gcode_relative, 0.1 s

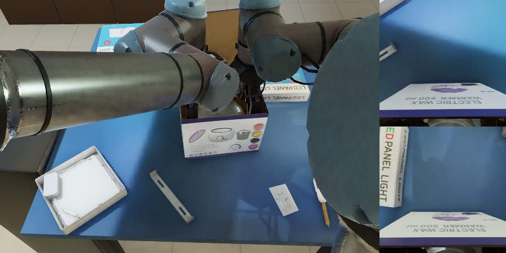R 549 -115 93, 1 -2 -100, -99 -13 0, 68. L 531 34 94, 1 0 -100, 99 13 1, 65. Camera -5 -11 700, 63 6 -78, 5 -100 -4

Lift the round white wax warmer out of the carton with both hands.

T1 G91 G1 X0.1 Y-0.1 Z-4.6 A0.0 B0.0 C0.0 S67.5
T2 G91 G1 X-0.4 Y0.1 Z-4.9 A0.1 B-0.5 C0.0 S65.3
